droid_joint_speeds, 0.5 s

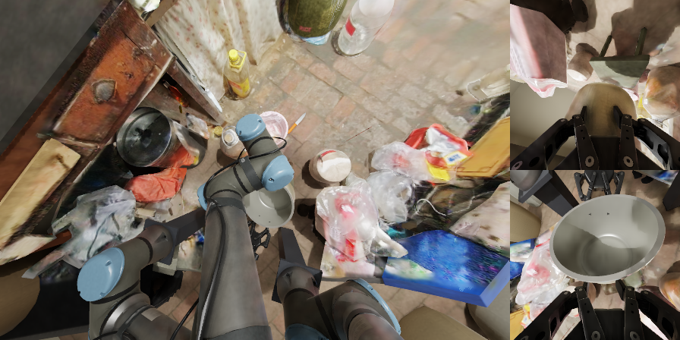R joints -48 -116 -114 -68 89 -126, 392 -138 477, -36 -29 -88, 15 92 -37, 56. L joints -165 -161 -130 73 136 125, 179 -129 411, 83 -33 -45, 16 91 -37, 56. Camera 390 -126 1097, 2 13 -99, 22 -97 -12

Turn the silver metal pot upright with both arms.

[0.02, 0.00, -0.01, 0.01, 0.00, 0.00, 0.37, -0.03, 0.01, 0.00, -0.05, 0.03, -0.05, 0.37]
